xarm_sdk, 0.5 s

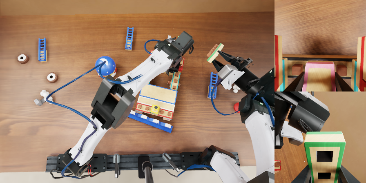R 345 -245 269, 80 59 -12, 43 -41 80, 31. L 416 -110 73, 35 -9 -93, -26 -97 0, 31. Camera 61 29 780, 30 -1 -95, -2 -100 0
right.set_servo_cartesian([345.4, -245.2, 268.5, 98.5, -35.6, 121.5])
right.set_gripper_position(287)
left.set_servo_cartesian([415.5, -109.7, 72.5, -179.8, -21.4, -14.9])
left.set_gripper_position(283)

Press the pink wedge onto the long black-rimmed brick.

right.set_servo_cartesian([345.5, -245.0, 268.6, 98.5, -35.6, 121.5])
right.set_gripper_position(0)
left.set_servo_cartesian([413.8, -108.0, 65.9, -179.7, -20.9, -15.1])
left.set_gripper_position(0)
